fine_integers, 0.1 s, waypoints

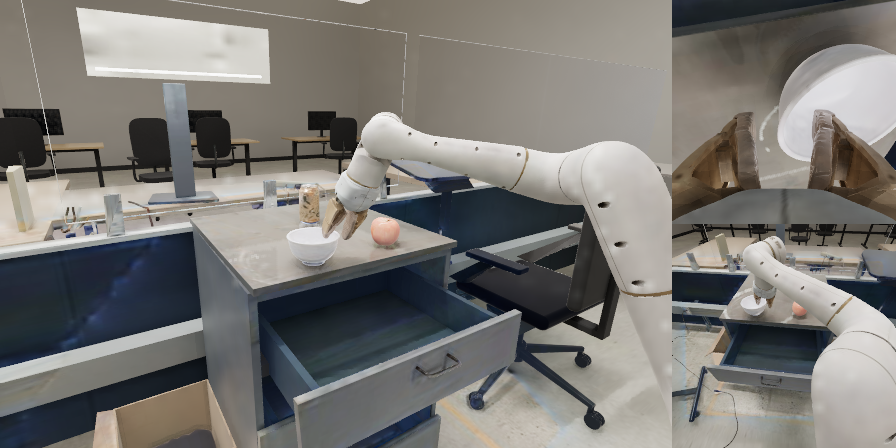R 733 87 65, 41 14 -90, 19 95 23, 45. Camera 51 634 350, 75 -60 -28, -62 -78 1
73318,8688,6506,3259,27036,2686,4517

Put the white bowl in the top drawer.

73579,8698,5544,3305,27095,2681,4642
